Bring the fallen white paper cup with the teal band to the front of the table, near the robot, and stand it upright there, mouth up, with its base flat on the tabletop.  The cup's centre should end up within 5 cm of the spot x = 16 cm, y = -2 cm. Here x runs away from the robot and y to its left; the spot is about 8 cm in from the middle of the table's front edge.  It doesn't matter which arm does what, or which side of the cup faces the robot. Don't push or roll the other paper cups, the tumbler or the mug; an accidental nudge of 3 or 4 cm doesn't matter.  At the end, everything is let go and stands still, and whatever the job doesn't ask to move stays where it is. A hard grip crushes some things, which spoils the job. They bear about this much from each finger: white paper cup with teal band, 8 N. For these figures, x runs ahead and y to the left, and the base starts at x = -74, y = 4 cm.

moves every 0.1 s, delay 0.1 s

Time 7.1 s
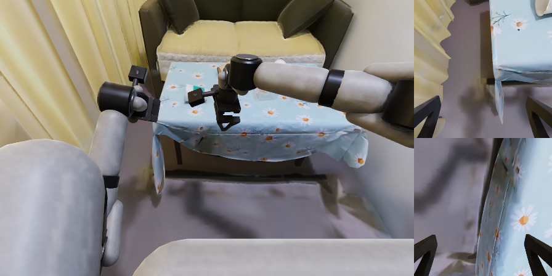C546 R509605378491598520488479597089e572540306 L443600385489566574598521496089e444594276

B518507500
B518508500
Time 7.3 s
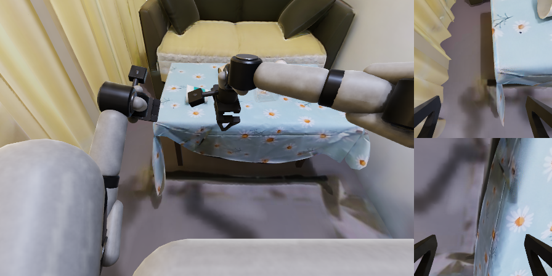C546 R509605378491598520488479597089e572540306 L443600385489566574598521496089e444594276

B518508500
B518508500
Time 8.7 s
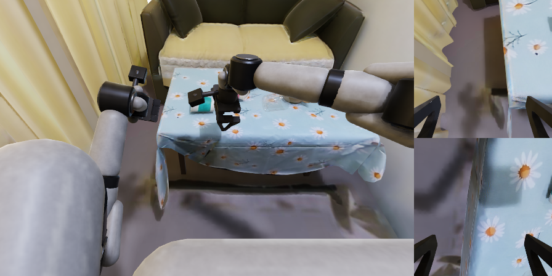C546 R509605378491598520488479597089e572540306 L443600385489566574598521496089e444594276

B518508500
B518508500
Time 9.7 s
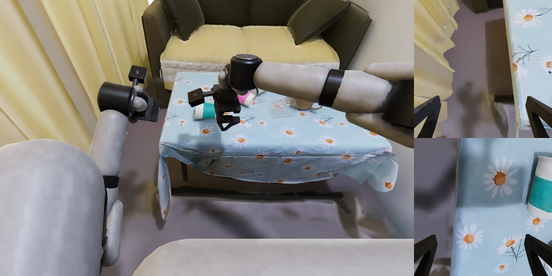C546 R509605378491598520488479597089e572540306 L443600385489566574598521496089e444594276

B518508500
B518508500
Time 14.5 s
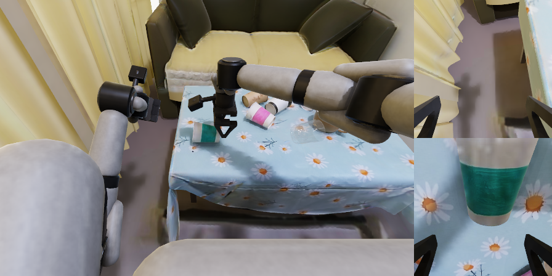C546 R510614377500600499498501600089e561541309 L443600385489566574598521496089e444594276

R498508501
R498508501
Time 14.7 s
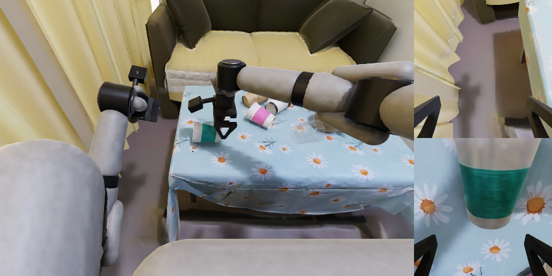C546 R510616377500600499498501600089e560542309 L443600385489566574598521496089e444594276

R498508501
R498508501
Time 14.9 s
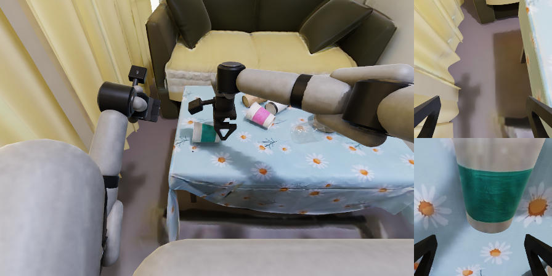C546 R510617377500600499498501600089e560542309 L443600385489566574598521496089e444594276

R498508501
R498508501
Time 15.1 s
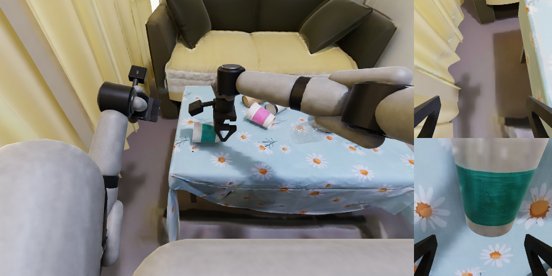C546 R510619377500600499498501600089e560543309 L443600385489566574598521496089e444594276

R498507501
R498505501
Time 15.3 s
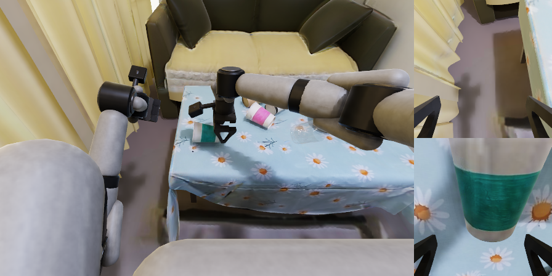C546 R510621377500600499498501600089e559544309 L443600385489566574598521496089e444594276

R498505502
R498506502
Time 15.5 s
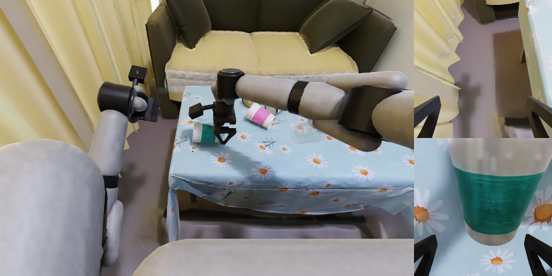C546 R510622376500600499498501600089e559545309 L443600385489566574598521496089e444594276

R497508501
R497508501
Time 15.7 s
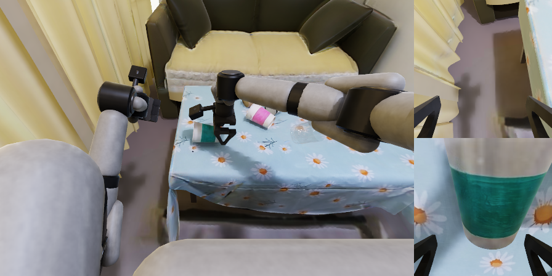C546 R510623377500600499498501600089e559545309 L443600385489566574598521496089e444594276

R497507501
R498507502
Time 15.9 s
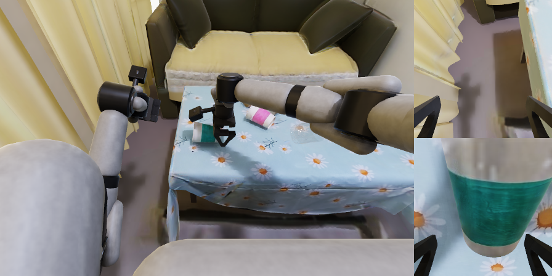C546 R510625377500600499498501600089e558546309 L443600385489566574598521496089e444594276

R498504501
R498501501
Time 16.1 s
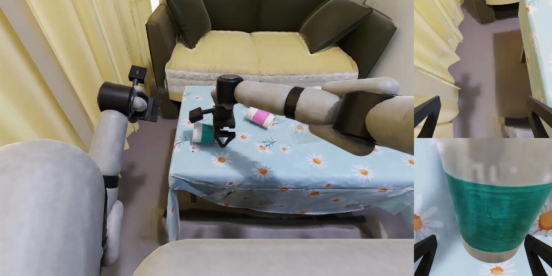C546 R510626377500600499498501600089e558547309 L443600385489566574598521496089e444594276

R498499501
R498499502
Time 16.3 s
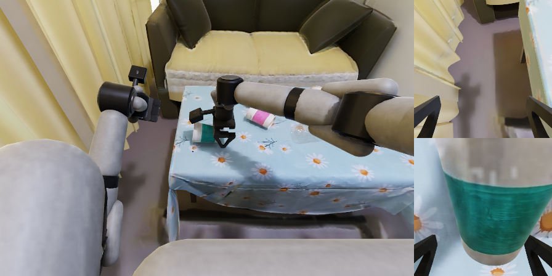C546 R510626377500600499498501600089e558547309 L443600385489566574598521496089e444594276

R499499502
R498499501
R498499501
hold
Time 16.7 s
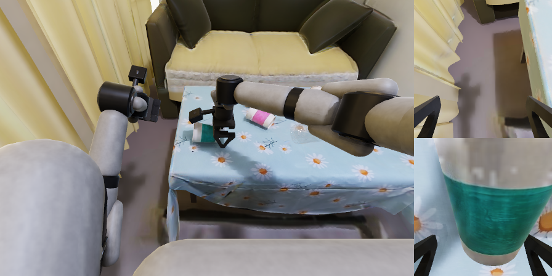C546 R510626377500600499498501600089e558547309 L443600385489566574598521496089e444594276

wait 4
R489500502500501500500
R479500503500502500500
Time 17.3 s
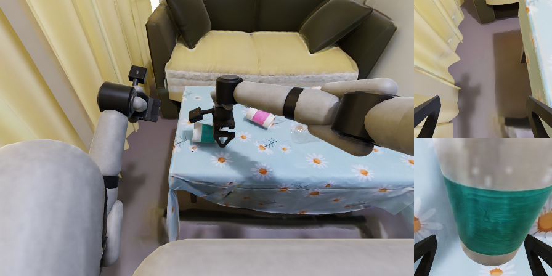C546 R509626377500600499498501600089e557547309 L443600385489566574598521496089e444594276

R474499502
R483499499
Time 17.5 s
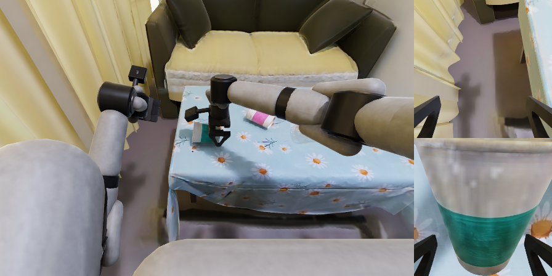C546 R505626378499600500499500600089e553547310 L443600385489566574598521496089e444594276

R489500500
R491501500499501499500
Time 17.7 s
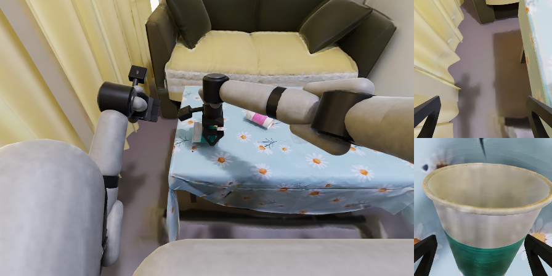C546 R501625379499600501499499600089e549547310 L443600385489566574598521496089e444594276

R490501499
R487500498
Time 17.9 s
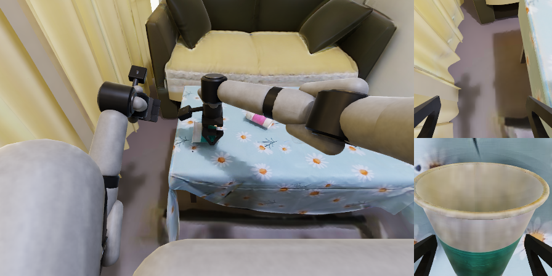C546 R501626379500600501500499600089e547547310 L443600385489566574598521496089e444594276

R490500499499501500500
R494501499
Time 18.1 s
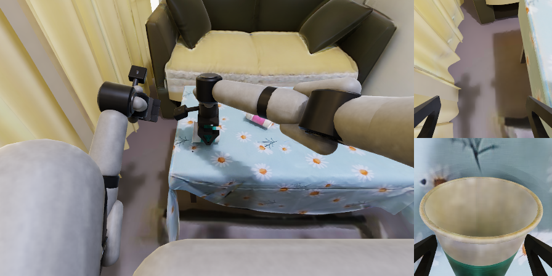C546 R498625379500600501501499600089e544547310 L443600385489566574598521496089e444594276

R492501498
R492500499
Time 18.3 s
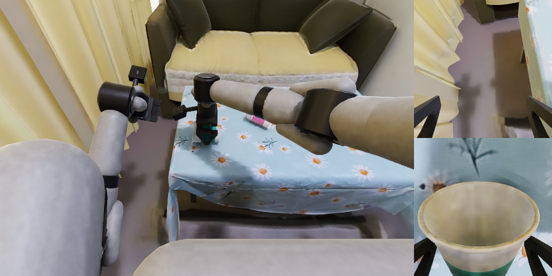C546 R497625380500600501501499600089e543547310 L443600385489566574598521496089e444594276

R495500498
R498501498
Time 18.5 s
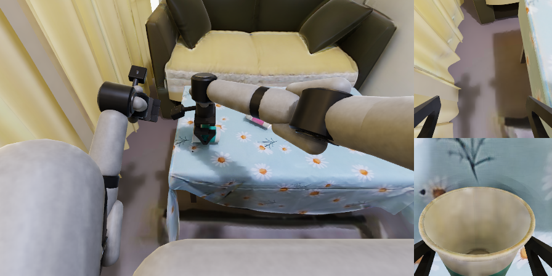C546 R496625380500600501502499600089e541547310 L443600385489566574598521496089e444594276

R500501498
R500501498
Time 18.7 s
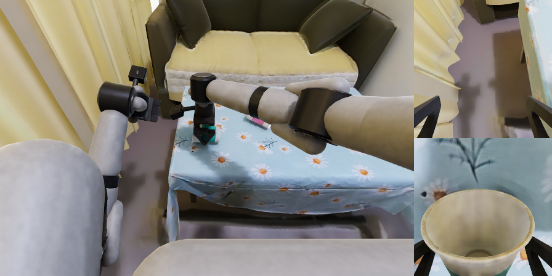C546 R495625380500600501502499600089e541547310 L443600385489566574598521496089e444594276

R500501498
R500501498
hold
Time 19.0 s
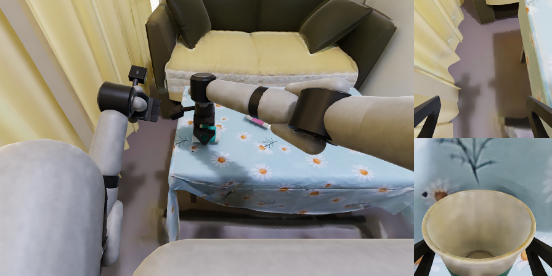C546 R495625380500600500501500600089e540547310 L443600385489566574598521496089e444594276

hold
hold
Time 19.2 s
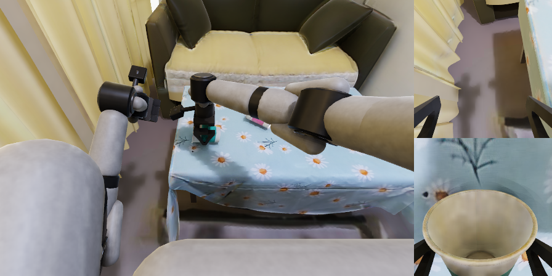C546 R495625379500600500501500600089e540547310 L443600385489566574598521496089e444594276

hold
R500500500500500500488
R500500500500500500488
R500500500500500500493
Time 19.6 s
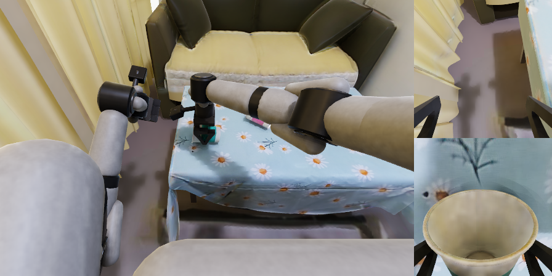C546 R495625379500600500501500600080e540547310 L443600385489566574598521496089e444594276

hold
hold
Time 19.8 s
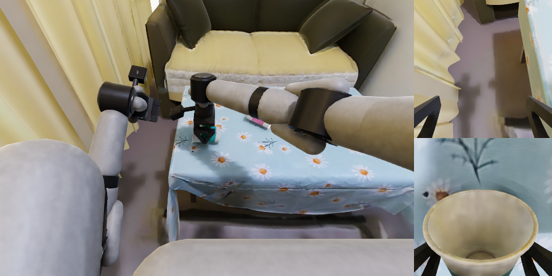C546 R495625379500600500501500600076e540547310 L443600385489566574598521496089e444594276

hold
R500500500500500500492
R500500500500500500492
R500500500500500500495
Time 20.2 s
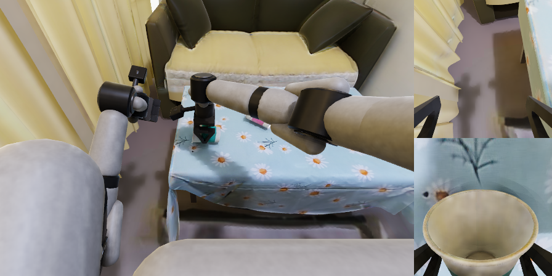C546 R495625379500600500501500600071e540547310 L443600385489566574598521496089e444594276

hold
hold
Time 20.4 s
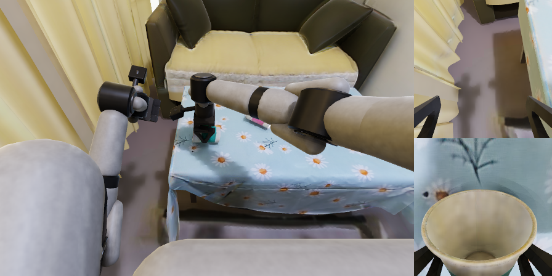C546 R495625379500600500501500600069e540547310 L443600385489566574598521496089e444594276

hold
R500493500
R500486500
R500477501
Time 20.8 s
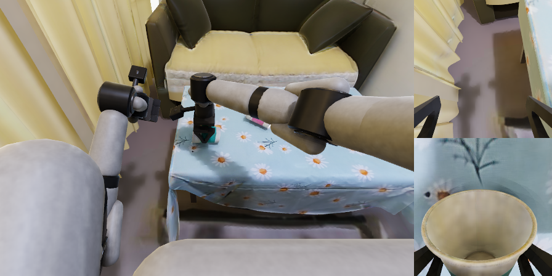C546 R495625379500600499501501600069e541546310 L443600385489566574598521496089e444594276

R503473501
R504483501
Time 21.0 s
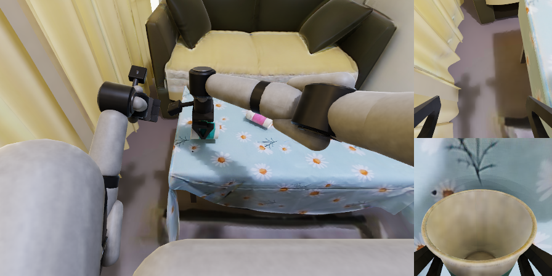C546 R494620379499600500501500600069e542544310 L443600385489566574598521496089e444594276

R505494501
R503501499
